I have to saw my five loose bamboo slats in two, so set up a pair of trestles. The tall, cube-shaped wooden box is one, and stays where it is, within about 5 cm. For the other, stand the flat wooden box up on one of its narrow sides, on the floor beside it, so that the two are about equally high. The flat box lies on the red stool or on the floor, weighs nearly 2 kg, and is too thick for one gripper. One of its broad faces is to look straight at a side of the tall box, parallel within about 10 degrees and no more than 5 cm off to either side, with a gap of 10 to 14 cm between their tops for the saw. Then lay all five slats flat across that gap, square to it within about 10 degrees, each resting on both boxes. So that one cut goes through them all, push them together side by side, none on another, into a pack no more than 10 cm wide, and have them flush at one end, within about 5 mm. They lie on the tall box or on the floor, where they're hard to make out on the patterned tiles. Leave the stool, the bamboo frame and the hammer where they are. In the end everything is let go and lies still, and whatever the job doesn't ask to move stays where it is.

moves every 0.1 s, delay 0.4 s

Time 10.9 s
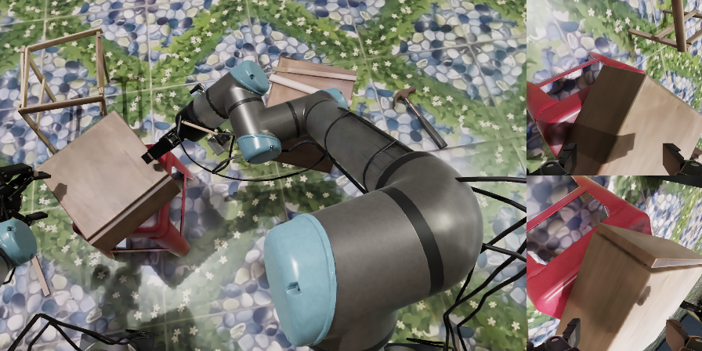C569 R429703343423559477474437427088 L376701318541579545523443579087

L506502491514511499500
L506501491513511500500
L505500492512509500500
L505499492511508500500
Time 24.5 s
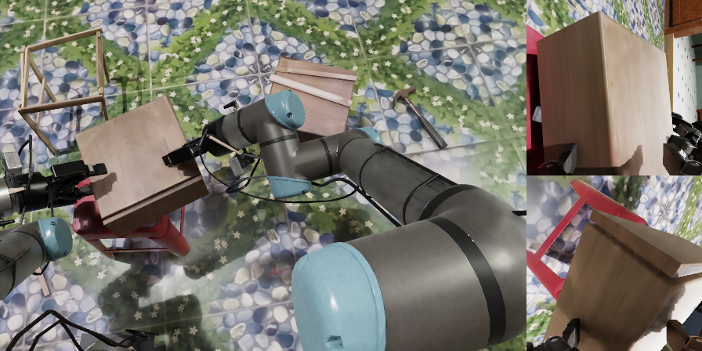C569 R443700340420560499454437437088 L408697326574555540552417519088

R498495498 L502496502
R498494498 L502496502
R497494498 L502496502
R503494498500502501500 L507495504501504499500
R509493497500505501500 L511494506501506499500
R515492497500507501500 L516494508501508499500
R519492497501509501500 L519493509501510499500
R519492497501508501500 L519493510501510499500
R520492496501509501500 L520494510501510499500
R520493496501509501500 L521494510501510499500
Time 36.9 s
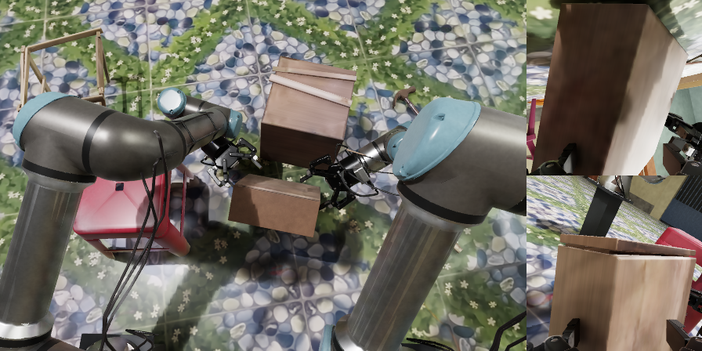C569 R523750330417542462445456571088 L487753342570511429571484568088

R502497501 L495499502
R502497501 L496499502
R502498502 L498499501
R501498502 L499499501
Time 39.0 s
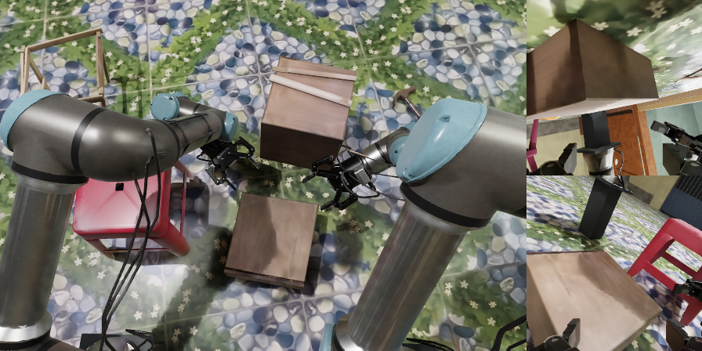C569 R525752331419547466446459573088 L485755344568523431573484567087

R515517505502510485500 L495513504519498520500
R514517505502511485500 L495513504519499520500
R510513504502508488500 L496510503514499516500
R510512503502508489500 L496509503514499515500
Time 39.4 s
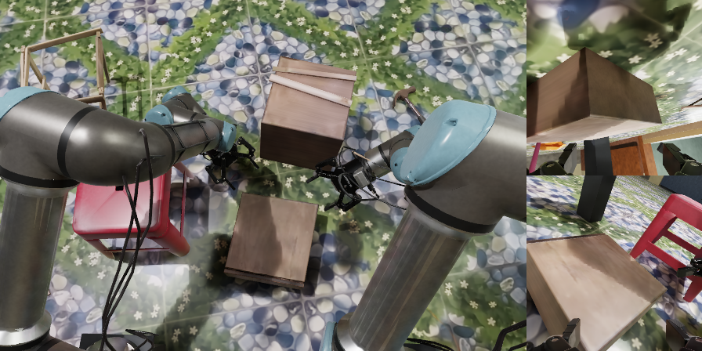C569 R529755332422557473447464577088 L484760345563544437575487565087

R509511503502507489500 L496509502513499514500
R508510503502507491500 L496508502512499513500
R508510503501507491500 L496508502511499513500
R507510503501506491500 L496508502511499512500
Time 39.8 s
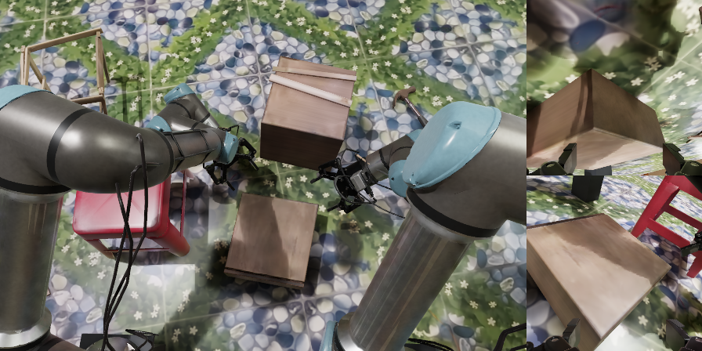C569 R532759333428567480449469581088 L483762346555562445576489564087

R507510502501506491500 L496508502510499512500
R506509502501505492500 L496507501509499510500
R505508502501505493500 L496507501509499509500
R505508502501504493500 L497506501508499509500
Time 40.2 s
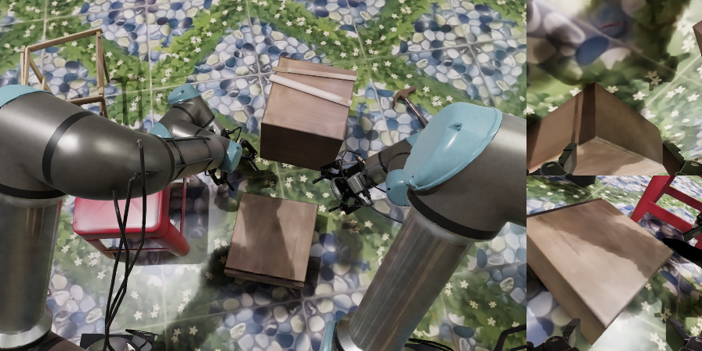C569 R534762334433572485452472583088 L482764347548574452577491564087

R505507501501504494500 L497506501508500508500
R504507501501504494500 L497506501507500508500
R504507501501503495500 L497506500506500507500
R503506501501503495500 L497505500505500506500
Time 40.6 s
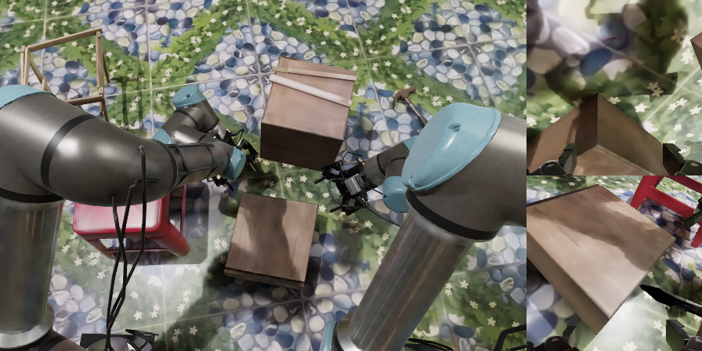C569 R536764334437577489454474585088 L481766347542581459577492563087

R502506500500502496500 L498505500505500506500
R502506500500502496500 L498504500505499505500
R502505500500502497500 L498504500504499505500
R502505500500502497500 L498504500504499505500
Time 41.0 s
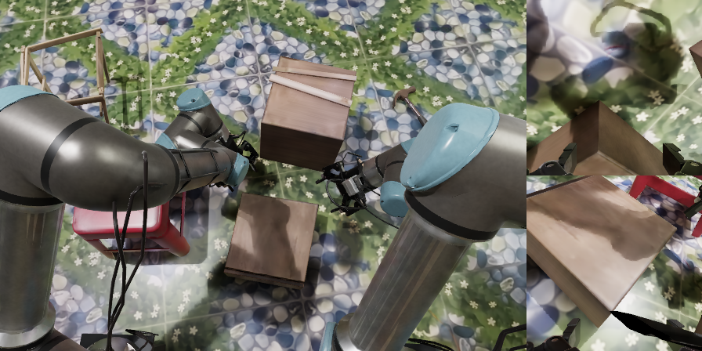C569 R537766335441580492456476586088 L480767347536586464577494563087

R502505500500502497500 L498504500504500505500
R502505500500502497500 L498504500504500505500
R502505499500502497500 L498503500504500504500
R501505499500502497500 L498503500503500504500
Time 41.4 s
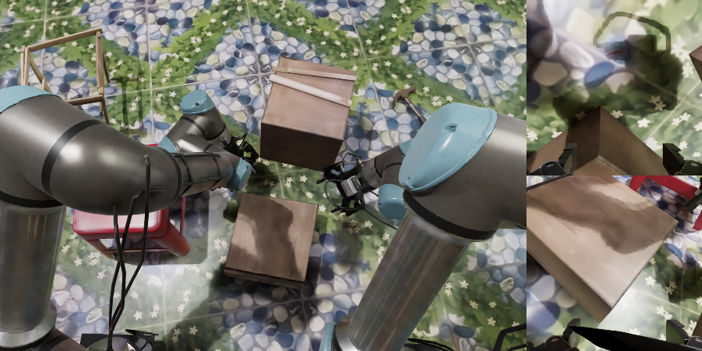C569 R538767335443582493456477587088 L480768348533589468577494563087

R501505499500502497500 L498503500503500503500
R501505500500502497500 L498503500503500503500
R501505500500502497500 L498503500503500503500
R501505500 L498503500503500503500
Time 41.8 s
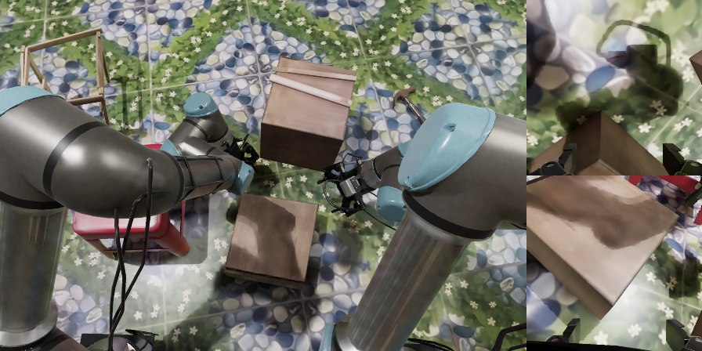C569 R538768335445583494457478588088 L480769348529591471577495563087

R501504500 L498503500503500503500
R501503499 L499502500502500503500
R500502499
R500502499
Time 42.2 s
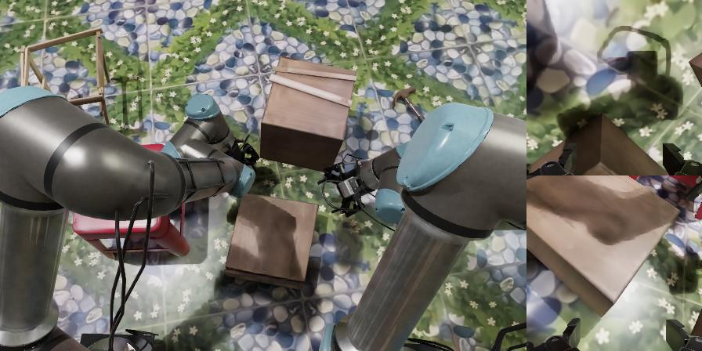C569 R539768335447585496458479588088 L479769348527592473578496563087

hold
hold
hold
hold
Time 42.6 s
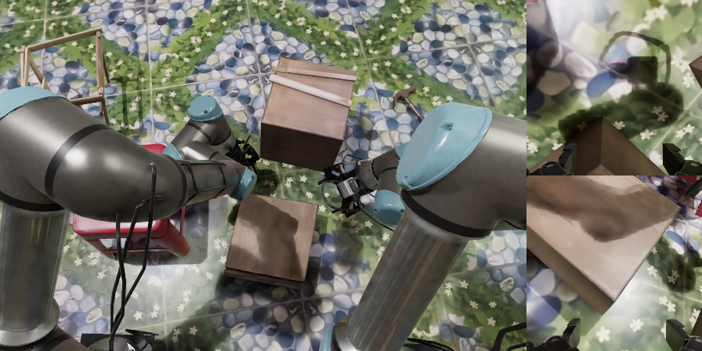C569 R539769335448585496459479589088 L479770348525594475578496563087

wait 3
R497504500 L501505498
R493509499 L503511496
R490514499 L505516494
R488517498 L506520492
R489517498 L506520492
R489516499 L505520492
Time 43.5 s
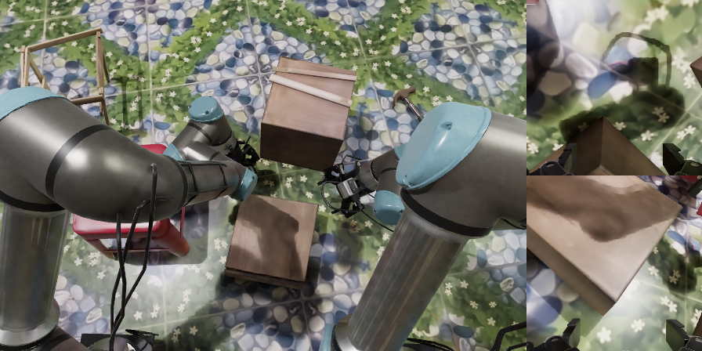C569 R539770335448585496459479589088 L479770348524594475578496563087

R490515499 L505519493
R490514499 L504518494
R491513499 L504516494
R492512500 L504515494
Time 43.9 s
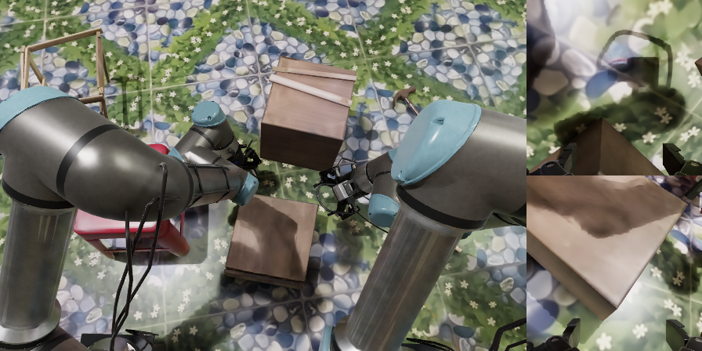C569 R536774334448585496459479589088 L480774347524594475578496563087

R493511500 L504514495
R493510500 L503513495
R494509500 L503512496
R494507500 L503510496
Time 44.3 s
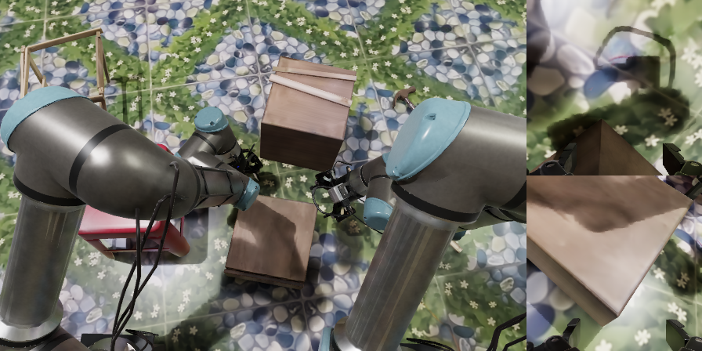C569 R534777334448585496459479589088 L481778345524594475578496563087

R495507500 L502509496
R496506500 L502508497
R496506501 L502508497
R497505501 L501508497
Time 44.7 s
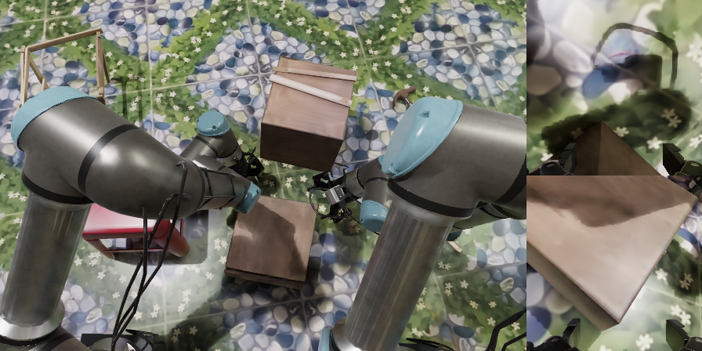C569 R532780334448585496459479589088 L482780344524594475578496563087

R497505501 L501507498
R497504501 L501507498
R498504501 L501506498
R498503501 L501506499
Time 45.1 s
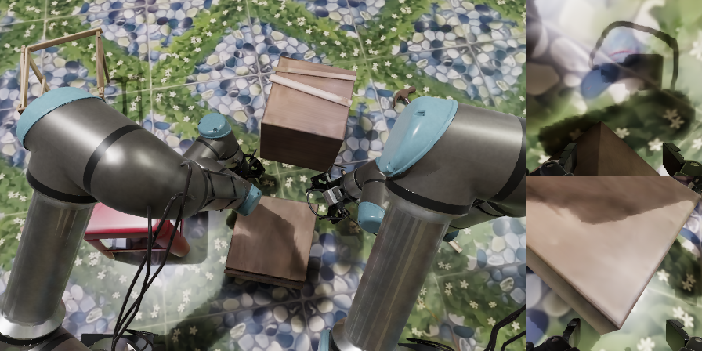C569 R531781333448585496459479589088 L483782344524594475578496563087

R498503501 L501505499
R498502501 L502504499
R498502501 L503504499
R498502501 L503503499
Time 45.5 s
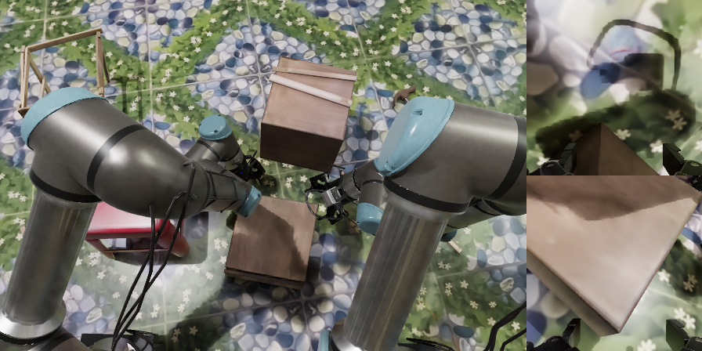C569 R530782333448585496459479589088 L483783343524594475578496563087

R497501501 L503503499
R497501501 L503502499
R497500501 L503502499
R497500502 L503502499
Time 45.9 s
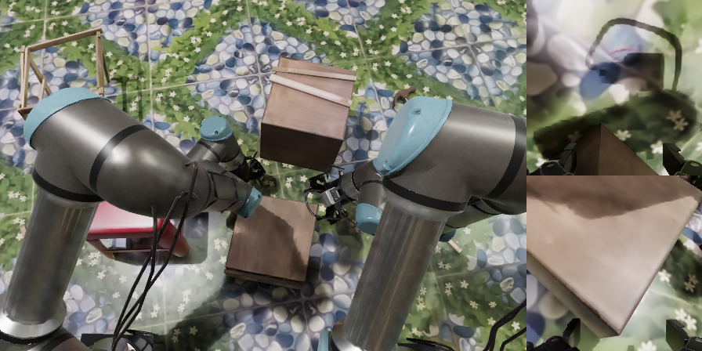C569 R530783333448585496459479589088 L483784343524594475578496563087

R498500502 L503501500
R498499502 L502501500
R498499501 L502501500
L502501500
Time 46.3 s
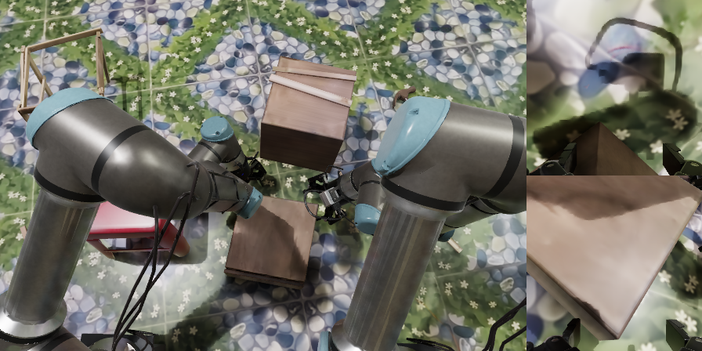C569 R529783333448585496459479589088 L484784343524594475578496563087

L502501499
hold
hold
hold
R499499501 L501501500
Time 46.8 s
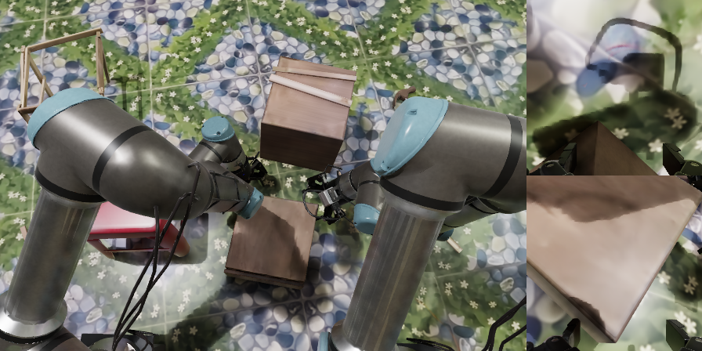C569 R528783334448585496459479589088 L485784343524594475578496563087

R498499501 L502501499
R498499501 L503500499
R498498501 L503499499
R498497501 L503498499500500499500
R498496501 L503497499
R498493501 L503494499
R498490501 L503491499
R498487501 L503486500
R498484501 L503482500
R498481501 L503479501
R498479500 L503477501
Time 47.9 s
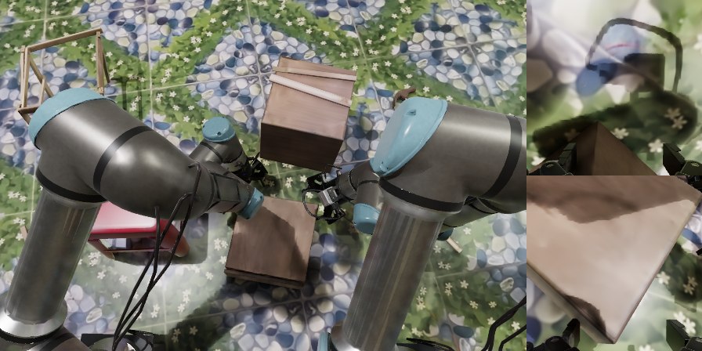C569 R528783334448585496459480589088 L485785342524594475578497563088

R498477500 L503475501
R498476500 L503474501
R498475500 L503474501
R498475500 L503474501
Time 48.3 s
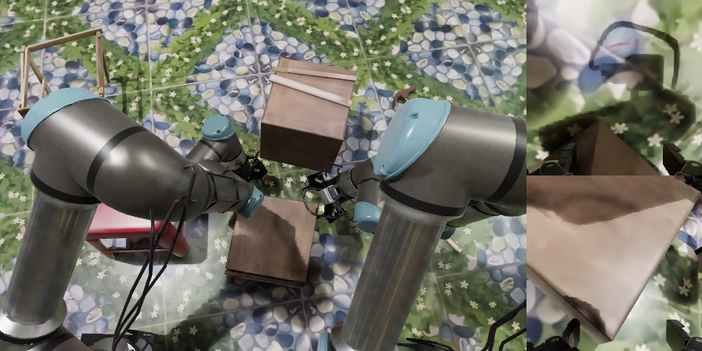C569 R528779334448586496459479589088 L485781342524594475578497563088

R498481500 L503479501
R498487500 L503485500
R498492500 L503490500
R498495500 L503494500
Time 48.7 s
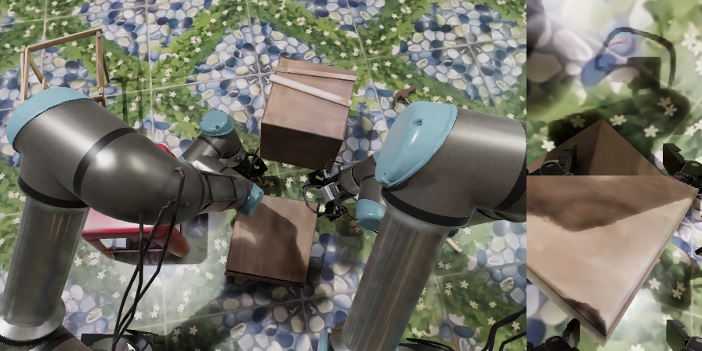C569 R528774334448586496459480589088 L485776342524594475578497563088

R498497500 L503495500
R498498500 L503496500
R498498500 L503497500
R498498500 L503497500
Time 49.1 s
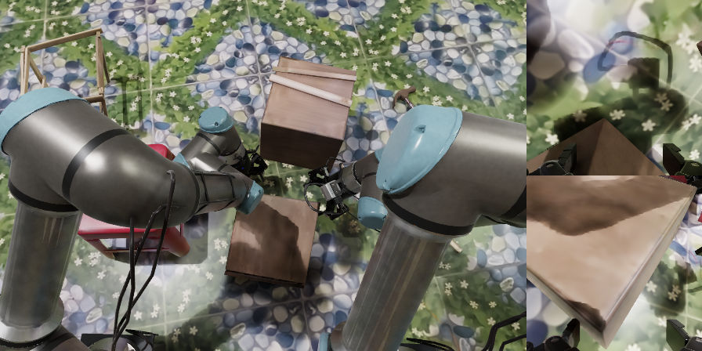C569 R528771334448586496459480589088 L485773342524594475578497563088

R498498500 L503497501
R498493500 L503491501
R498487501 L503486501
R498481501 L503480501
R498478501 L503476501
R498476500 L503474500
R498475500 L503473500
R498474500 L503473500
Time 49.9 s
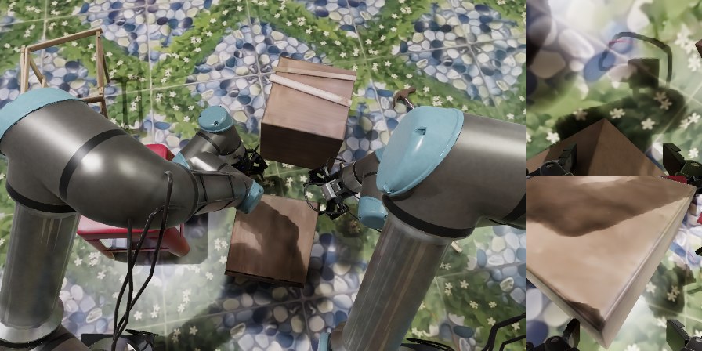C569 R528769334448586496459480589088 L485771342524594475578497563088

R498474500 L503473500
R498474500 L503473501
R498474500 L503472501
R498474500 L504472501
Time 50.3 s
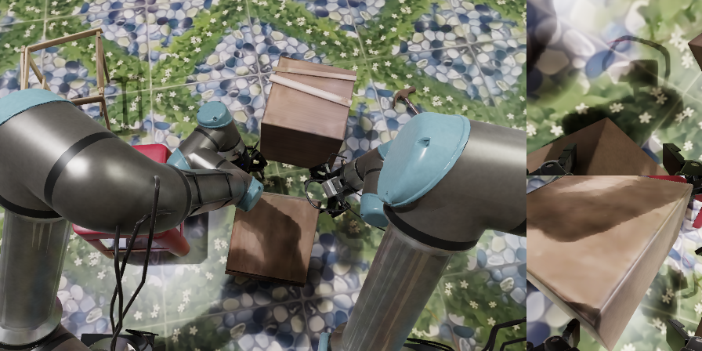C569 R528764334448586496459480589088 L485766342524594475578497563088

R498474500 L504472501
R498474500 L503473500
R498474500 L503473500
R498475500 L503473500
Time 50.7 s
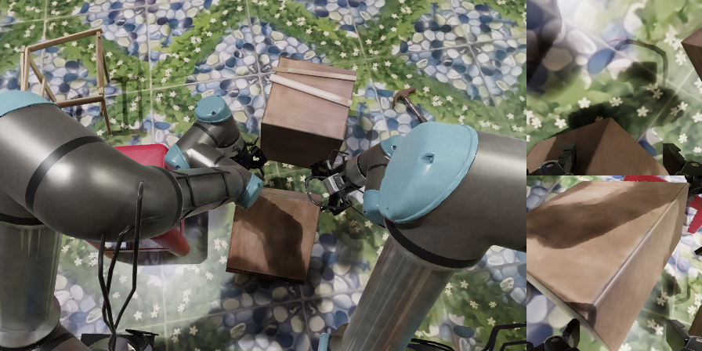C569 R528758334448586496459480589088 L485760342524594475578497563088

R498475500 L503473500
R498481500 L504479500
R498486500 L504485500
R498492501 L504490501
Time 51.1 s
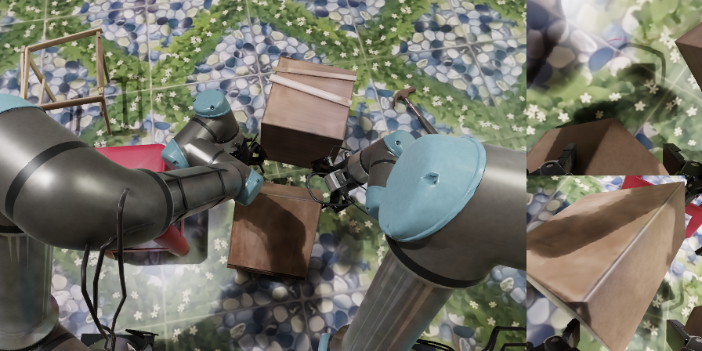C569 R528752334448586496459480589088 L485754343524594475578497563088

R498495501 L504493501
R498497501 L504495501
R498497501 L504496501
R498498501 L504496501
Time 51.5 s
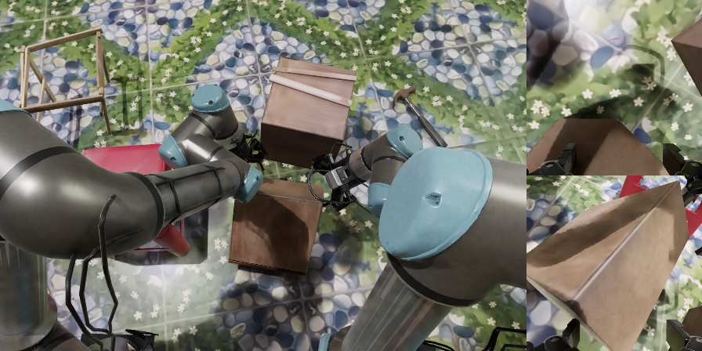C569 R528748334448586496459480589088 L485750342524594475578497563088

R498498501 L504496501
R498493501 L504491501
R498487501 L503486501
R498483501 L503481501
R499480501 L504478501
R499479501 L504477501
R499479501 L504478501
